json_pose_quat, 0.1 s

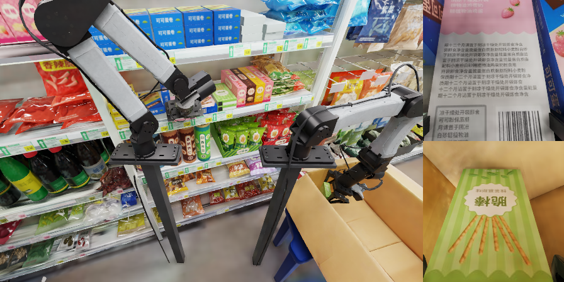R 101 -485 -324, 9 33 -94, -97 25 -1, 97. L 204 141 18, 69 20 -69, 29 -96 1, 80. Camera -426 0 419, 76 4 -65, 4 -100 -2
{"right": {"position": [0.101, -0.485, -0.324], "rotation": [0.141, -0.603, 0.778, 0.105], "gripper": 0.097}, "left": {"position": [0.204, 0.141, 0.018], "rotation": [0.051, -0.910, -0.136, -0.389], "gripper": 0.080}}

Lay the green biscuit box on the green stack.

{"right": {"gripper": 0.091}, "left": {"position": [0.207, 0.143, 0.017], "rotation": [0.062, -0.906, -0.132, -0.397], "gripper": 0.073}}
